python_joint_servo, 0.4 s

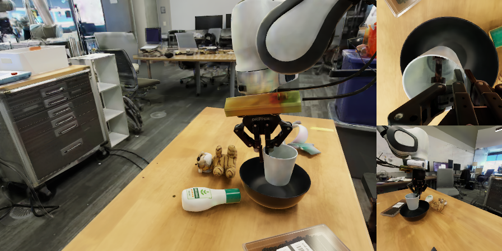R joints 15 11 -21 -133 3 135 75, 474 -55 124, -16 0 -99, 98 11 -16, 5. Camera 425 440 433, 41 -81 -42, -90 -43 -5
arm.servo_j([0.257, 0.191, -0.366, -2.328, 0.046, 2.355, 1.317])
arm.gripper.move(0.005)

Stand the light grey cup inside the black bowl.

arm.servo_j([0.254, 0.196, -0.369, -2.312, 0.035, 2.364, 1.329])
arm.gripper.move(0.000)
